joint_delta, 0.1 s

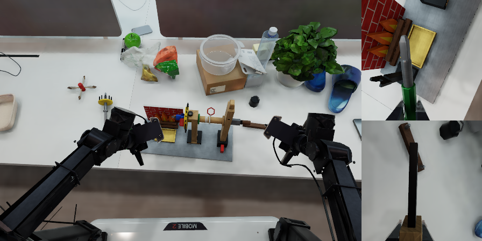R joints -10 65 50 -39 -7 -68, 299 -335 151, 57 2 -82, 71 -51 48, 16. L joints -27 78 61 -40 4 49, 309 131 154, 43 -30 -85, -89 -29 -35, 11. Camera -20 -14 863, 48 3 -88, -2 -100 -4

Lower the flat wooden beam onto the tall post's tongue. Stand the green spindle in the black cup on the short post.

R584405457512563495484 L509483491560569445489
